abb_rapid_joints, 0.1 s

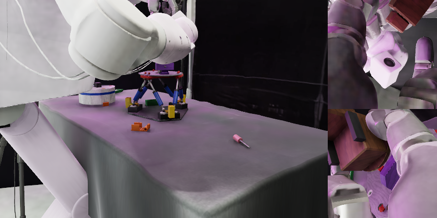R joints 3 -55 76 122 97 -44 -25, 383 -94 281, 82 51 24, 53 -85 -2, 29, tips -50 -78 196, -49 -117 196, -27 -78 95, -8 -80 90, 11 -87 79. L joints 90 -28 18 95 -103 37 21, 383 -86 328, -20 -24 -95, 53 -84 11, 49, tips -55 65 196, -54 126 196, -30 81 94, -8 84 90, 10 90 79. Camera -225 -891 267, 58 78 -22, 80 -60 0
T_ROB_R: MoveAbsJ [3.3,-54.6,75.7,122.4,97.5,-44.5,-25.2], vmax, fine, tool0;
T_ROB_R: g_MoveTo 29.5;
T_ROB_R: Set_thumb [-50.2,-78.4,195.8];
T_ROB_R: Set_index [-48.8,-117.4,196.0];
T_ROB_R: Set_middle [-26.8,-78.5,95.3];
T_ROB_R: Set_ring [-7.6,-80.4,89.6];
T_ROB_R: Set_little [11.1,-87.3,79.4];
T_ROB_L: MoveAbsJ [89.7,-28.0,18.1,94.7,-102.8,36.9,20.8], vmax, fine, tool0;
T_ROB_L: g_MoveTo 49.4;
T_ROB_L: Set_thumb [-55.3,65.3,195.7];
T_ROB_L: Set_index [-54.2,126.1,196.1];
T_ROB_L: Set_middle [-29.5,81.1,93.9];
T_ROB_L: Set_ring [-7.7,83.8,90.0];
T_ROB_L: Set_little [9.9,89.6,79.0];

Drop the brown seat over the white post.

T_ROB_R: g_MoveTo 0.0;
T_ROB_R: Set_thumb [-50.5,-77.7,196.0];
T_ROB_R: Set_index [-48.9,-117.5,196.0];
T_ROB_L: MoveAbsJ [90.3,-28.2,16.4,94.7,-102.2,35.6,20.4], vmax, fine, tool0;
T_ROB_L: g_MoveTo 52.4;
T_ROB_L: Set_thumb [-55.2,65.6,195.7];
T_ROB_L: Set_index [-53.9,125.4,196.0];
T_ROB_L: Set_middle [-29.6,81.2,93.8];
